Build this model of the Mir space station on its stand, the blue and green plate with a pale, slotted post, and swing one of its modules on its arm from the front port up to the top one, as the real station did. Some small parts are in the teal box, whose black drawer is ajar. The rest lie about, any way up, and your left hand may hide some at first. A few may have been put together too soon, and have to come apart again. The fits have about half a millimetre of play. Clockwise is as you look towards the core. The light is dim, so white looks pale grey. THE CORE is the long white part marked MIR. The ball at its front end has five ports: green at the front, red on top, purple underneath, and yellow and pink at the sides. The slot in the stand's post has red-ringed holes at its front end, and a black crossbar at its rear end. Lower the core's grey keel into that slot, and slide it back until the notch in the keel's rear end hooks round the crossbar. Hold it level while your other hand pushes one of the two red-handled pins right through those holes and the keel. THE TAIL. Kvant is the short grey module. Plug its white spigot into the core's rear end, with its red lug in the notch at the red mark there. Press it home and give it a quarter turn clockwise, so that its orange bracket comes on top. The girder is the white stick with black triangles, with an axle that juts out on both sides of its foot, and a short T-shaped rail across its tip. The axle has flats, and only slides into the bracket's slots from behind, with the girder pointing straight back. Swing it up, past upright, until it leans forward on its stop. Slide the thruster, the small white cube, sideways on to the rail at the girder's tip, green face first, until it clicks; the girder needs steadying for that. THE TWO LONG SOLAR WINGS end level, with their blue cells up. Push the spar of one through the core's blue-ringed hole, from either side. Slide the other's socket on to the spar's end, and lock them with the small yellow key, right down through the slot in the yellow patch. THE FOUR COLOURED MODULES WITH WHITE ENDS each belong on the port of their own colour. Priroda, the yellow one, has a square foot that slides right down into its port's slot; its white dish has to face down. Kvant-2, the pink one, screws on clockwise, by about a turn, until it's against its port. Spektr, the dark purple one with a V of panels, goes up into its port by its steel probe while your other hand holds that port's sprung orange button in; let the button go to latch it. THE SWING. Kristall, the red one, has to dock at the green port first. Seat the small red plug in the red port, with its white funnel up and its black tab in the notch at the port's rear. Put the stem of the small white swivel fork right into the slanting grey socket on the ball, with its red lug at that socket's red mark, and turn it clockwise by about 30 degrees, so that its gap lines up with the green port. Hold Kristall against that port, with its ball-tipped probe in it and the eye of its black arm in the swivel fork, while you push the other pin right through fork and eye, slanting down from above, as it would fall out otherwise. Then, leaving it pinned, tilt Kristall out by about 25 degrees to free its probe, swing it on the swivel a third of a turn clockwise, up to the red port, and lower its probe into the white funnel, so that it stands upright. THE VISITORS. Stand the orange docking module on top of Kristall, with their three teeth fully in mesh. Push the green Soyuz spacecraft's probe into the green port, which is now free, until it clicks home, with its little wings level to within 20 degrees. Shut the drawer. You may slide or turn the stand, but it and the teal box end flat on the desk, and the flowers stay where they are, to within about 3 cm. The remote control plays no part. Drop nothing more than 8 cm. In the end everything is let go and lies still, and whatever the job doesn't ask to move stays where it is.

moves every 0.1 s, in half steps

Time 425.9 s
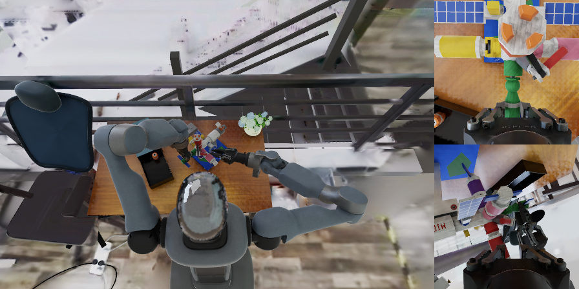C561 R493780393407520532463466414022e628738313 L460804393501600503571501429025e427659342

L511498509
L509500507
L507500507
L500500500
L500500500500500500490
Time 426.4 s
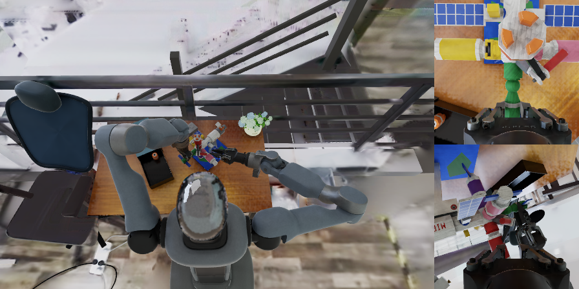C561 R493780393407520532463466414022e628738313 L461804394501600503571501429025e428659343

hold
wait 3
L500500500500500500514
L500500500500500500511
L500500500500500500510
hold
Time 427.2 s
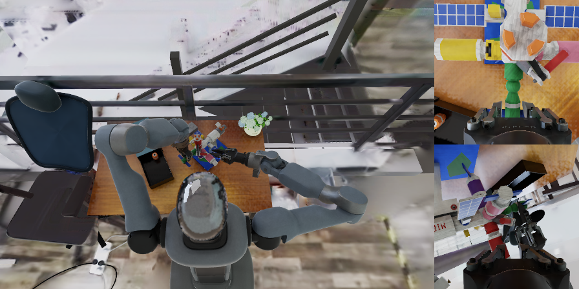C561 R493780393407520532463466414022e628738313 L461804394501600503571501430035e428659342

hold
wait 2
L500474498
L498446500
L483438510506490499517
L460446515512480499517
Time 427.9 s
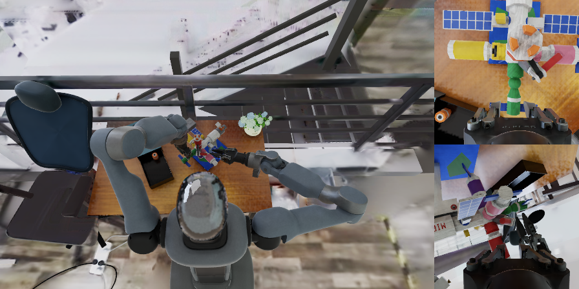C561 R493780393407520532463466414022e628738313 L458795395501600505574502433044e428654336

L442462513514472498511
L436470515515466496500
L455484505508478499500
L457482507510480499500
L446476514514472498500
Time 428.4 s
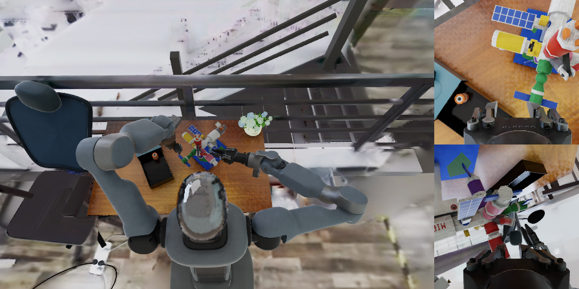C561 R493780393407520532463466414022e628738313 L446788398501599517588507453051e423649326

L457482509510480499500
L461492508508478499500e474498481
L450496512512470497500e464500478
L444522512517466496500
L455548507517466496500
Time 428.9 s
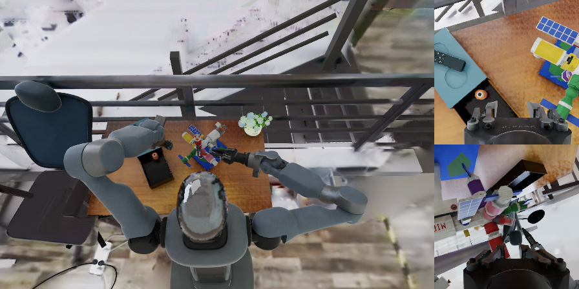C561 R493780393407520532463466414022e628738313 L434788403497596529597509478051e417649322

L473542493506480499500e456522517
L474542495506480499500e435532519
L473550509513470495500
L480542496506480497500
L474542495506480499500e439540519
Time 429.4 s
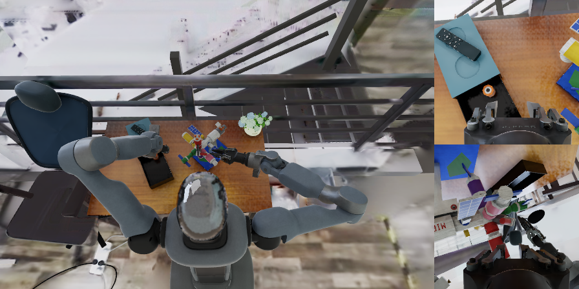C561 R493780393407520532463466414022e628738313 L428798403493593535600509498051e409654327

L465550506512470497500e406564525
L480542496507480495500
L484540498508482497500
L469548510514472498500e440564527
L478544495506480497500e432566514
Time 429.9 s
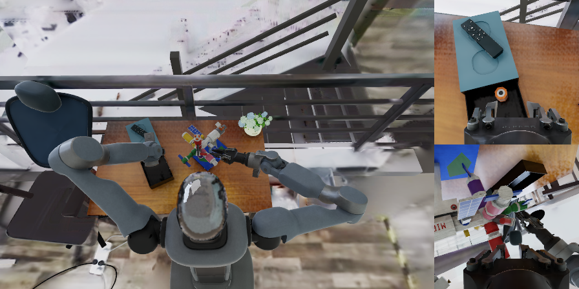C561 R493780393407520532463466414022e628738313 L419809406485589543597506522051e393668333

L482540498506482497500
L479538510510478497500
L476542501506478497500e450566512
L483532508504488498500e443570503
L493530511502494498500
